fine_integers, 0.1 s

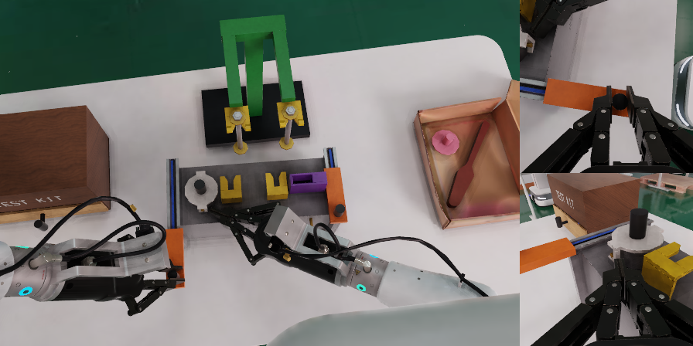R 491 83 135, 48 84 -24, 87 -50 0, 0. L 386 154 159, 7 -53 -84, -99 -16 2, 16. Camera 253 27 980, 34 -3 -94, -8 -100 0
49087,8319,13526,-18001,-10402,-14062,0,38571,15389,15922,20653,-17387,5809,1607

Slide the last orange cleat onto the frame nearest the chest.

48894,8176,12527,-18165,-10481,-13925,0,39535,15525,15922,20632,-17397,5781,0
